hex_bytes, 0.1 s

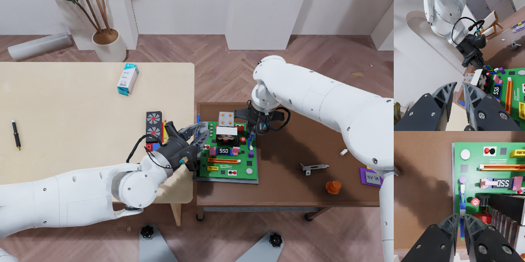R 182 737 451, 0 100 1, -100 0 6, 9. L 17 629 379, 65 21 73, 43 69 -58, 18. Camera 814, 0 86 51, 100 0 0

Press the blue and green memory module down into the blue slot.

7FD7FC812800800800FFF800800800800800800C5E
